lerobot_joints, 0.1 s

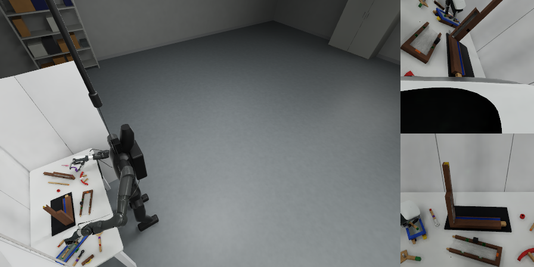R joints 11 -26 -3 -24 -31 1 -5, 404 -261 166, 53 80 -27, 66 -20 72, 54, tips -62 114 175, -56 192 167, -41 122 106, -58 127 97, -85 124 93. L joints -39 56 -55 15 53 -8 -9, 533 338 39, 24 29 -93, 77 -64 -1, 13, tips -6 135 183, -6 168 178, 5 124 115, 24 130 113, 45 130 116. Camera -29 1224 1692, -37 -59 -72, -84 53 0
{"right_j1.pos": 11.4, "right_j2.pos": -25.8, "right_j3.pos": -2.8, "right_j4.pos": -24.2, "right_j5.pos": -31.0, "right_j6.pos": 0.8, "right_j7.pos": -4.6, "right_grip.pos": 56, "right_thumb_x.pos": -62.1, "right_thumb_y.pos": 114.4, "right_thumb_z.pos": 175.5, "right_index_x.pos": -55.7, "right_index_y.pos": 191.6, "right_index_z.pos": 166.7, "right_middle_x.pos": -40.7, "right_middle_y.pos": 121.9, "right_middle_z.pos": 105.7, "right_ring_x.pos": -58.5, "right_ring_y.pos": 127.2, "right_ring_z.pos": 97.2, "right_little_x.pos": -85.2, "right_little_y.pos": 123.8, "right_little_z.pos": 92.6, "left_j1.pos": -39.1, "left_j2.pos": 56.0, "left_j3.pos": -55.3, "left_j4.pos": 14.6, "left_j5.pos": 52.7, "left_j6.pos": -8.4, "left_j7.pos": -8.5, "left_grip.pos": 13, "left_thumb_x.pos": -6.1, "left_thumb_y.pos": 135.5, "left_thumb_z.pos": 182.6, "left_index_x.pos": -5.9, "left_index_y.pos": 168.5, "left_index_z.pos": 178.0, "left_middle_x.pos": 4.7, "left_middle_y.pos": 123.7, "left_middle_z.pos": 114.6, "left_ring_x.pos": 23.5, "left_ring_y.pos": 129.6, "left_ring_z.pos": 112.7, "left_little_x.pos": 44.6, "left_little_y.pos": 130.3, "left_little_z.pos": 116.5}

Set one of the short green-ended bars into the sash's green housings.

{"right_j1.pos": 11.4, "right_j2.pos": -25.8, "right_j3.pos": -2.8, "right_j4.pos": -24.2, "right_j5.pos": -31.0, "right_j6.pos": 0.8, "right_j7.pos": -4.6, "right_grip.pos": 54, "right_thumb_x.pos": -62.2, "right_thumb_y.pos": 114.1, "right_thumb_z.pos": 175.5, "right_index_x.pos": -55.7, "right_index_y.pos": 191.9, "right_index_z.pos": 166.7, "right_middle_x.pos": -40.7, "right_middle_y.pos": 121.9, "right_middle_z.pos": 105.7, "right_ring_x.pos": -58.5, "right_ring_y.pos": 127.2, "right_ring_z.pos": 97.2, "right_little_x.pos": -85.2, "right_little_y.pos": 123.8, "right_little_z.pos": 92.6, "left_j1.pos": -39.0, "left_j2.pos": 55.8, "left_j3.pos": -55.5, "left_j4.pos": 15.0, "left_j5.pos": 53.1, "left_j6.pos": -8.6, "left_j7.pos": -7.8, "left_grip.pos": 17, "left_thumb_x.pos": -6.1, "left_thumb_y.pos": 136.3, "left_thumb_z.pos": 182.3, "left_index_x.pos": -5.9, "left_index_y.pos": 167.7, "left_index_z.pos": 177.7, "left_middle_x.pos": 4.7, "left_middle_y.pos": 123.7, "left_middle_z.pos": 114.6, "left_ring_x.pos": 23.5, "left_ring_y.pos": 129.6, "left_ring_z.pos": 112.7, "left_little_x.pos": 44.6, "left_little_y.pos": 130.3, "left_little_z.pos": 116.5}
